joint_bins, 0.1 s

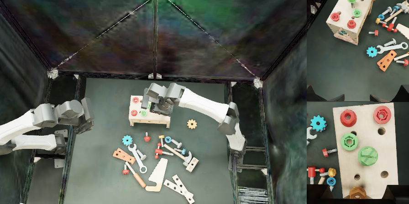R joints -12 117 118 -76 -3 -14, 155 -85 163, 5 26 -96, 99 -14 2, 28. L joints 10 55 71 -70 0 0, 65 274 224, 19 -55 -81, -94 -34 0, 48. Camera -274 -38 1347, 38 1 -93, 2 -100 0

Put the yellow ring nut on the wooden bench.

128 128 127 128 128 128 0 128 128 128 128 128 128 168
